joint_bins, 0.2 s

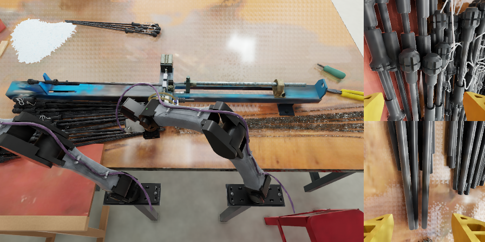R joints 63 124 98 -47 17 -38, 260 173 56, 38 11 -92, 91 12 39, 51. L joints 74 122 103 -58 17 -26, 176 662 89, 34 13 -93, 93 11 35, 71. Camera -173 40 854, 50 1 -87, 1 -100 0

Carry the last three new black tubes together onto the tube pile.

131 115 119 125 129 133 144 130 112 113 127 128 130 196
